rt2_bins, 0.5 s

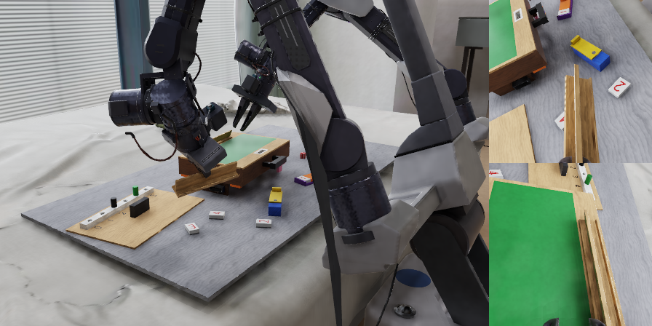R 420 -25 141, 24 50 -83, 96 -1 28, 20. L 253 320 150, 12 -56 -82, -94 20 -27, 3. Camera -256 941 436, 54 -78 -32, -82 -57 0

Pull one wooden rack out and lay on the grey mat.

0 147 143 136 102 102 140 201 116 164 98 125 99 115 255
